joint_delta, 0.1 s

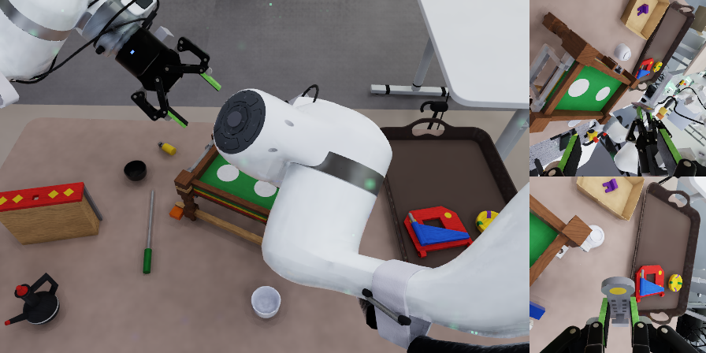R joints 36 -10 10 -127 -38 111 43, 441 -170 188, 38 -45 -81, 21 -81 55, 26. L joints -26 16 15 -91 -54 94 -16, 563 77 252, -25 -73 -64, 41 -68 61, 87. Camera 12 -52 743, 63 2 -78, 3 -100 0

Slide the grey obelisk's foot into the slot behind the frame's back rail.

R497526517540462503598474 L500500500500500500500501
